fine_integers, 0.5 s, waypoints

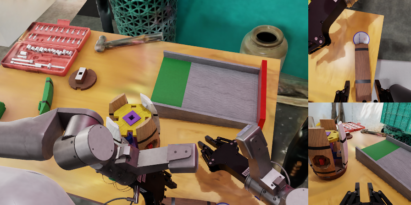R 403 -203 76, 62 74 -24, 76 -64 -1, 16. L 260 -139 69, 5 -51 -86, -99 -10 0, 51. Camera 12 -202 725, 60 17 -78, 19 -98 -8
40332,-20252,7639,-19355,-8938,-15087,1587,26000,-13949,6921,20209,-18263,5598,5069

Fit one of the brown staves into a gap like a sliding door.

40535,-20510,7671,-19388,-8984,-15094,1456,26020,-15832,4801,20235,-18223,5523,5138
